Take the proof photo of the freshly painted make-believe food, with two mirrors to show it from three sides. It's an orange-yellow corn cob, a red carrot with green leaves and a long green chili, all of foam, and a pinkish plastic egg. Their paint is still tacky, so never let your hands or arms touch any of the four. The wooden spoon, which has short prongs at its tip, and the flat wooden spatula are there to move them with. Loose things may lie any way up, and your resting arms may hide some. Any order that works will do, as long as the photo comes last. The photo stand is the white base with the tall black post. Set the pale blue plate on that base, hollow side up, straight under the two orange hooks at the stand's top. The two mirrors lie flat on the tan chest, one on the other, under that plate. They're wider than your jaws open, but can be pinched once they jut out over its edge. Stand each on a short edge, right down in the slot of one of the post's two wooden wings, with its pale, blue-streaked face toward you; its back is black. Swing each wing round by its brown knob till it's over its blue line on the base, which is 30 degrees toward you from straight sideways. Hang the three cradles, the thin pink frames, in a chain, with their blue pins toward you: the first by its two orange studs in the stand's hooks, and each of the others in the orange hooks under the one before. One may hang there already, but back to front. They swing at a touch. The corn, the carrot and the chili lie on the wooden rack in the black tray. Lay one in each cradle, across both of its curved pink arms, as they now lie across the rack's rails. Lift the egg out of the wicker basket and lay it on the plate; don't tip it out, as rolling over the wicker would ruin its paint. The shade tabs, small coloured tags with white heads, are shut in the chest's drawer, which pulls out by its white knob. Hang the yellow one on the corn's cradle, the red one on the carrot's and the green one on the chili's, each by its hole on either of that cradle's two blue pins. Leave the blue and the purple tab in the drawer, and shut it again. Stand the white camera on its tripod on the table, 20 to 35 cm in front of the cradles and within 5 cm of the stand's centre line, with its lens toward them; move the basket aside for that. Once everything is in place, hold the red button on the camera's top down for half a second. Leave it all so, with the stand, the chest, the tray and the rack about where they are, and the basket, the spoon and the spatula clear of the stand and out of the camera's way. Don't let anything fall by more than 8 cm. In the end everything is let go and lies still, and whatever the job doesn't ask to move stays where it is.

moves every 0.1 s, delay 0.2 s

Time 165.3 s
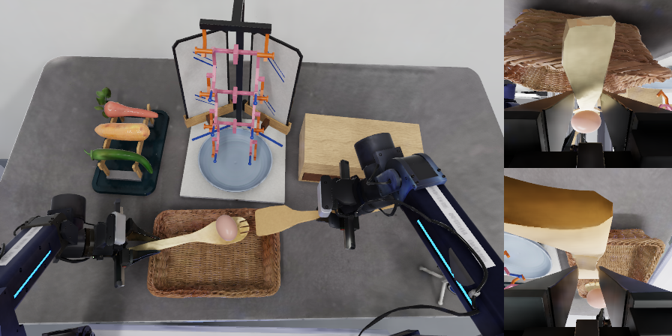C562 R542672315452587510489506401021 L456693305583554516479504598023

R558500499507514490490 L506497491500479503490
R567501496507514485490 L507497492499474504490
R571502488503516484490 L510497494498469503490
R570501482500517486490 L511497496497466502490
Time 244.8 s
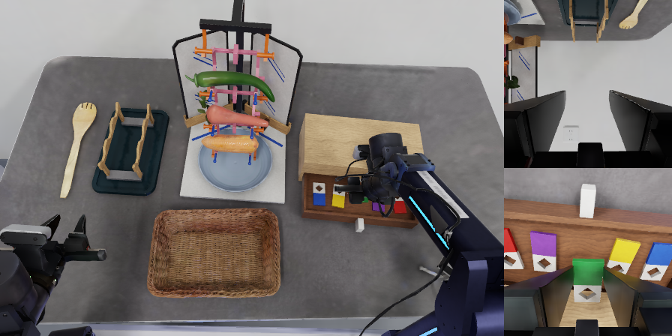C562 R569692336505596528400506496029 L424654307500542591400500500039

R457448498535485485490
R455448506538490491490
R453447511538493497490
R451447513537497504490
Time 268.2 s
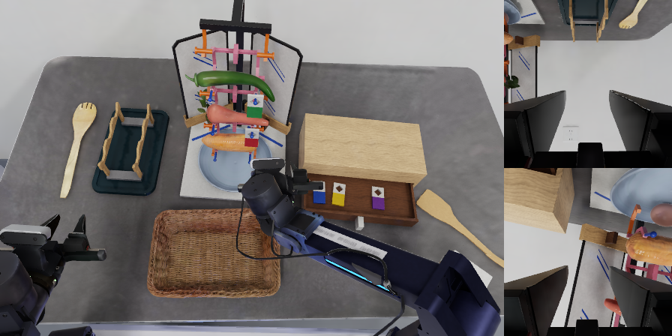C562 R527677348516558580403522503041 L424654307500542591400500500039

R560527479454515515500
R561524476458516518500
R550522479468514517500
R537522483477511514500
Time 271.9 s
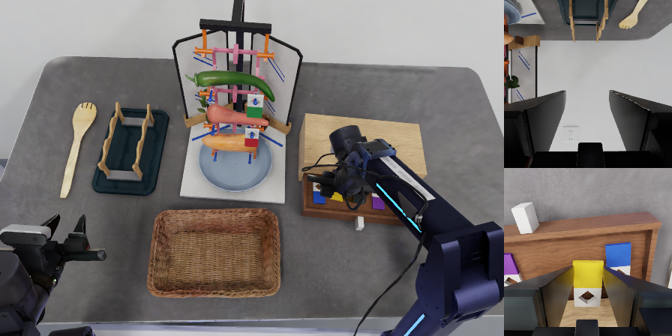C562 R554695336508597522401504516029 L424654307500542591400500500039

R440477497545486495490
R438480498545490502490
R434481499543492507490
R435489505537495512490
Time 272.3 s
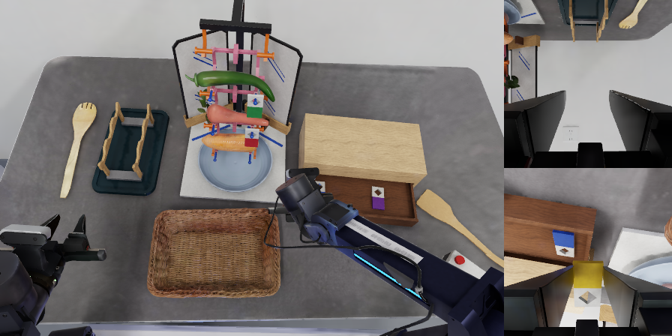C562 R531691331509573568401514497029 L424654307500542591400500500039

R437496511532497514490
R450502519523499512490
R463502524516500510490
R479499529510501507490
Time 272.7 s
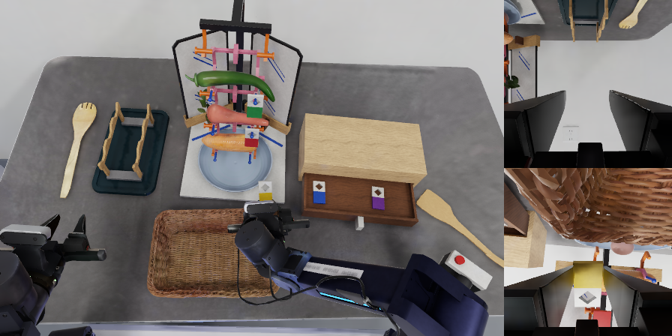C562 R509693333497542591400506494029 L424654307500542591400500500039

R489498531506500504490
R495498530503499503490
R496500526
R495498515
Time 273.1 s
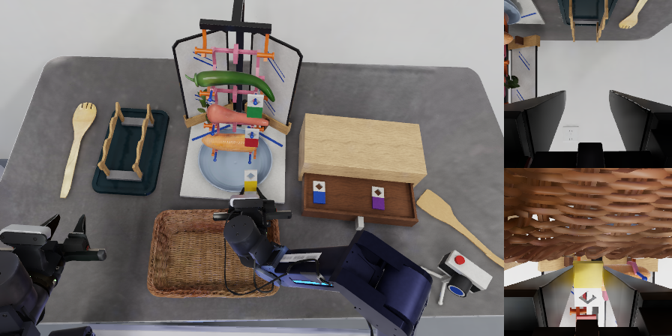C562 R505695344497534594400502497029 L424654307500542591400500500039

R495497506
R494497502
R495497501
R495497501
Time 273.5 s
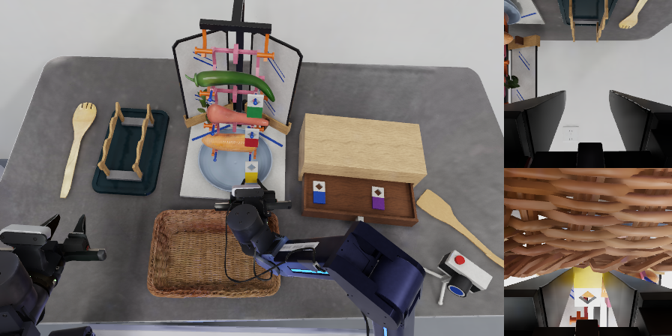C562 R505695347497534594400502496029 L424654307500542591400500500039

R495497501
R496497501
R498498501
hold
hold
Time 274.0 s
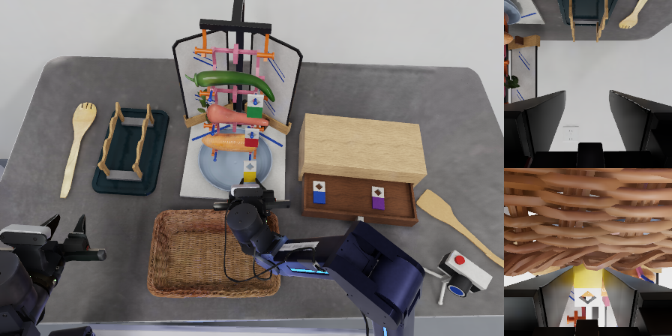C562 R504695348495533594400500495029 L424654307500542591400500500039

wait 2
R500502503
R500505506
R501506509
R502506510501500500490
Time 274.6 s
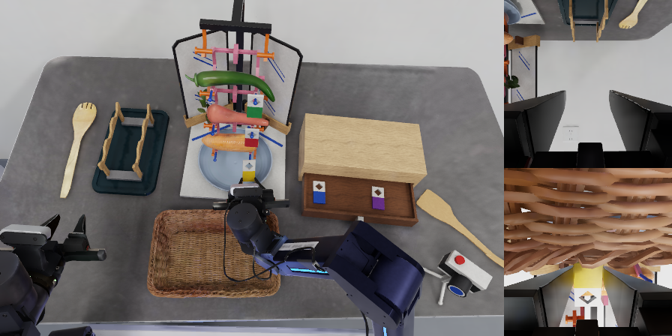C562 R504695349495533594400500494029 L424654307500542591400500500039

R501504510
R500504510
R500503510
R501503510
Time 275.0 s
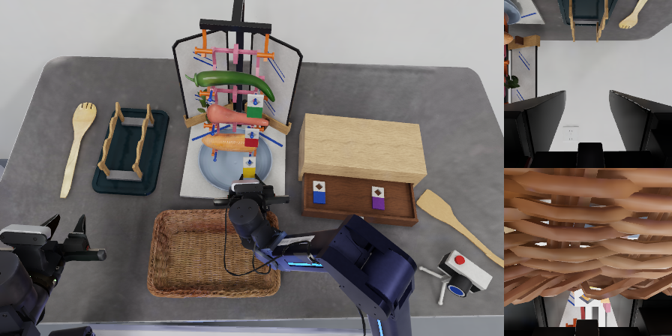C562 R504696352494532595400499494029 L424654307500542591400500500039

R501503506
R501503502
R501503500
R501502500
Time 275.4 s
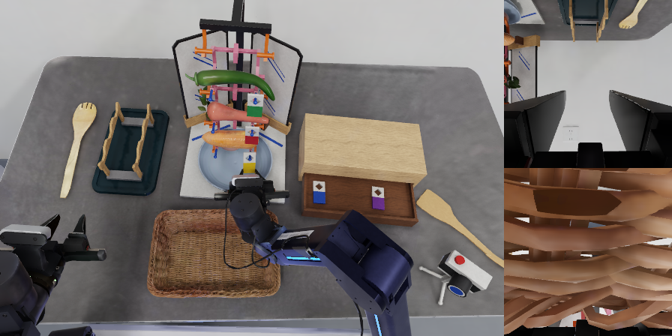C562 R504697355494532595400499494029 L424654307500542591400500500039

R501502500
R501503500
R501503500
hold
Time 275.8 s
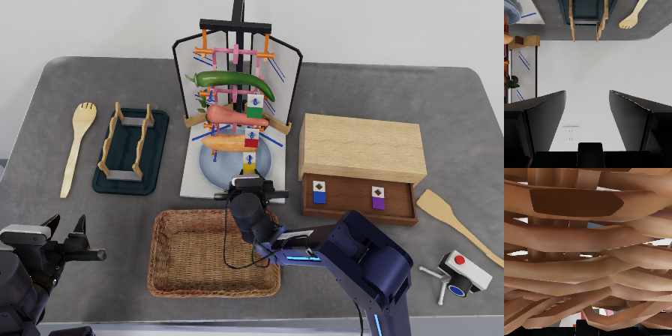C562 R504697355494532595400499494029 L424654307500542591400500500039

hold
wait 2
R500500500500500499514
R500500500500500499514
R500500500500500500512
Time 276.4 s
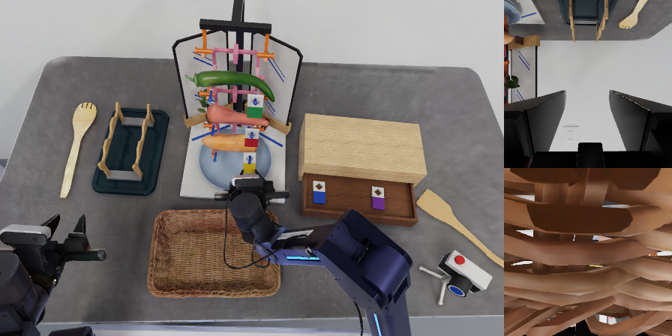C562 R504697355494532595400500494030 L424654307500542591400500500039

hold
hold
hold
hold
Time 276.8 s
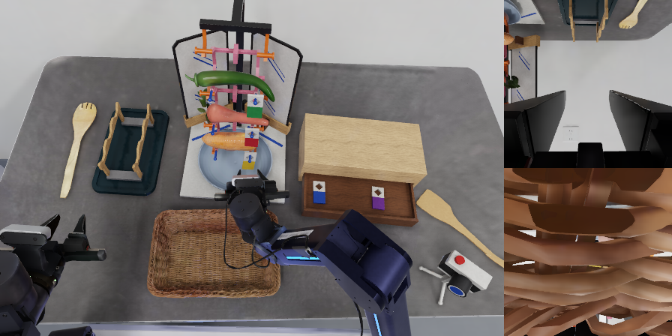C562 R504697355494532595400500494042 L424654307500542591400500500039

R500497492 L506507504492501498510
R501495484 L512514507485502495510
R501490477 L521527510473503492506
R502488475 L527534511465503490500
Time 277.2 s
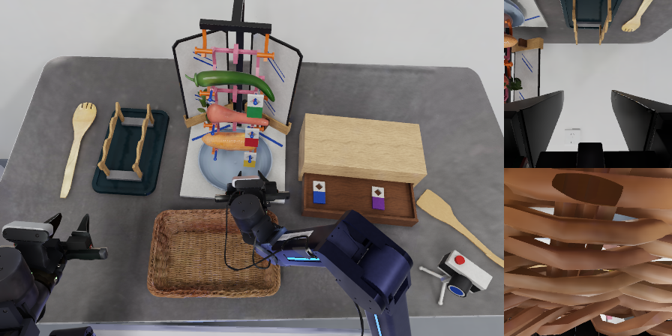C562 R504698353494533594400501494042 L426655308502547588400502502046

R512486470498500497500 L533541508458501493500
R522484466496500493500 L537544505455501497500
R543485474492499486500 L537546497457500505500
R560488483488497480500 L536545492459499510500
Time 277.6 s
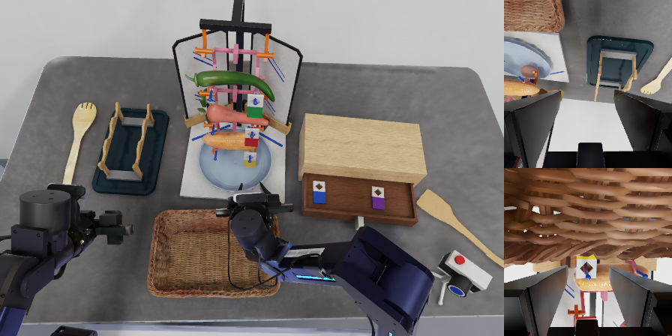C562 R506693343493534594400503492042 L437667313512581557401513504049

R568494487486497481500 L525540490470499511500
R567498484485497486500 L515537492480498509500
R566503481484500493500 L505529494490499505500
R565505480484502498500 L501523498496499503500
